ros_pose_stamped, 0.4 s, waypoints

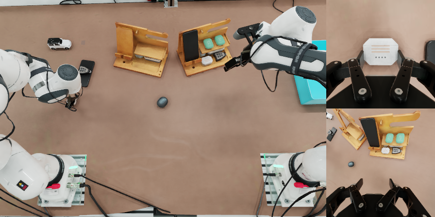R 416 -258 217, 8 32 -95, 41 -87 -26, 88. L 356 521 17, 5 35 -94, 99 -16 0, 60. Camera -48 26 1045, 32 2 -95, -1 -100 -3
right_pose: {position: {x: 0.4164, y: -0.2580, z: 0.2171}, orientation: {x: -0.965, y: -0.203, z: -0.073, w: 0.148}}
right_gripper: {position: 0.0881}
left_pose: {position: {x: 0.3556, y: 0.5209, z: 0.0174}, orientation: {x: -0.750, y: -0.637, z: -0.136, w: 0.117}}
left_gripper: {position: 0.0602}

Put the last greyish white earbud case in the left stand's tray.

right_gripper: {position: 0.0882}
left_pose: {position: {x: 0.3571, y: 0.5078, z: 0.0577}, orientation: {x: -0.769, y: -0.613, z: -0.138, w: 0.114}}
left_gripper: {position: 0.0204}
